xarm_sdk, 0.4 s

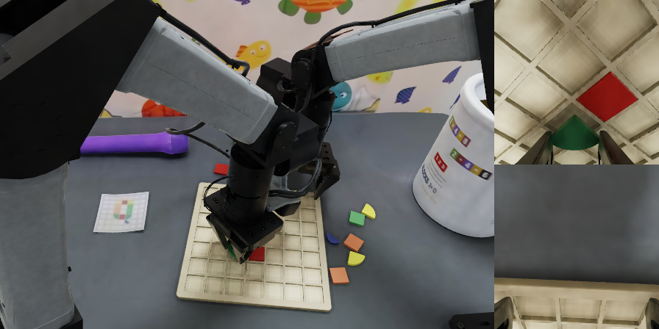R 281 -33 22, -15 8 -99, -15 -99 -5, 84. L 160 78 25, -6 7 -100, -80 -60 0, 32. Camera -151 123 521, 70 -11 -70, -9 -99 6
right.set_servo_cartesian([281.1, -33.1, 21.7, -176.8, 9.0, -8.3])
right.set_gripper_position(728)
left.set_servo_cartesian([160.3, 78.5, 24.9, 179.9, 5.4, -53.1])
left.set_gripper_position(273)

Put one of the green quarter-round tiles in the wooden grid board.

right.set_servo_cartesian([271.4, -45.8, -3.6, -179.9, 11.7, -8.4])
right.set_gripper_position(726)
left.set_servo_cartesian([161.6, 78.0, 21.5, 179.7, 5.6, -53.1])
left.set_gripper_position(235)
